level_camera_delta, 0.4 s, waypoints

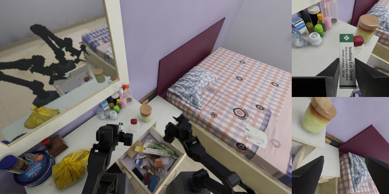R 153 742 418, -30 41 86, 55 -66 50, 64. L -152 700 337, 13 59 79, 99 -1 -15, 17. Camera 885, 0 77 64, 100 0 0

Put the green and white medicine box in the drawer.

R500500500500500500501 L598599506482538510493
